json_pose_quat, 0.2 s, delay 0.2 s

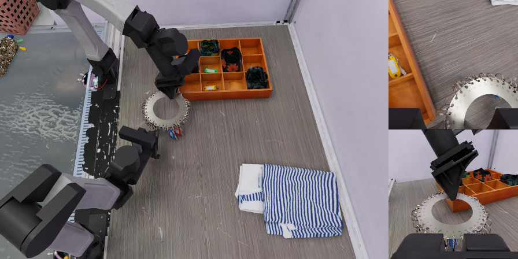R 197 20 68, 40 90 -17, 92 -40 0, 1. L 252 157 89, 39 -33 -86, -42 -89 15, 26. Camera 291 -361 832, 3 45 -89, 100 -7 0
{"right": {"position": [0.197, 0.020, 0.068], "rotation": [0.355, -0.640, -0.416, -0.540], "gripper": 0.001}, "left": {"position": [0.252, 0.157, 0.089], "rotation": [0.125, 0.945, -0.193, 0.233], "gripper": 0.026}}

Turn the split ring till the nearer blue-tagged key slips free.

{"right": {"position": [0.200, 0.018, 0.082], "rotation": [0.380, -0.600, -0.392, -0.585], "gripper": 0.000}, "left": {"position": [0.253, 0.155, 0.091], "rotation": [0.131, 0.944, -0.188, 0.237], "gripper": 0.000}}
